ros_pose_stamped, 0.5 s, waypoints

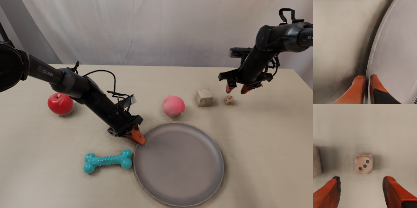R 473 -298 87, 27 0 -96, 0 -100 0, 50. L 299 35 19, -25 -67 -70, -29 -64 71, 3. Camera -16 -11 499, 70 -1 -71, 1 -100 2
right_pose: {position: {x: 0.4725, y: -0.2976, z: 0.0867}, orientation: {x: 0.991, y: 0.002, z: 0.135, w: 0.000}}
right_gripper: {position: 0.0501}
left_pose: {position: {x: 0.2994, y: 0.0346, z: 0.0191}, orientation: {x: 0.903, y: -0.188, z: -0.061, w: 0.381}}
left_gripper: {position: 0.0034}

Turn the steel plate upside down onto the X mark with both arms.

right_pose: {position: {x: 0.4725, y: -0.2974, z: 0.0866}, orientation: {x: 0.991, y: 0.002, z: 0.134, w: 0.000}}
right_gripper: {position: 0.0497}
left_pose: {position: {x: 0.2986, y: 0.0381, z: 0.0445}, orientation: {x: 0.911, y: -0.216, z: -0.034, w: 0.349}}
left_gripper: {position: 0.0000}
